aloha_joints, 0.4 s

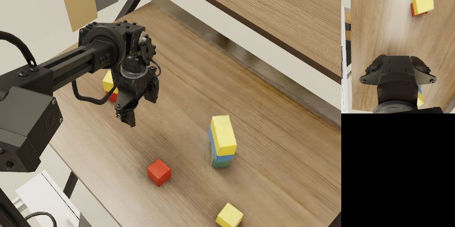R joints 26 1 27 2 60 -77, 256 118 91, 1 1 -100, 98 20 2, 49. Camera 24 -187 592, 42 42 -81, 71 -71 0
[0.461, 0.023, 0.469, 0.028, 1.049, -1.349, 0.97]

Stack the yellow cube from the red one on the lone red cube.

[0.685, 0.283, 0.109, 0.018, 1.163, -1.358, 1.00]
